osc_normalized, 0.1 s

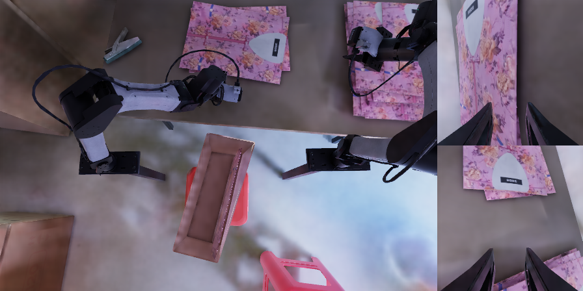R 297 -384 191, 46 51 -73, 89 -25 38, 32. L 287 -10 60, 64 -45 -62, -64 14 -75, 36. Camera -119 -8 849, 20 2 -98, -1 -100 -3

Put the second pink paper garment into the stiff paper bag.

[0.002, 0.000, 0.005, -0.002, -0.003, -0.005, 0.32, 0.000, 0.000, 0.000, 0.000, -0.003, 0.005, 0.29]
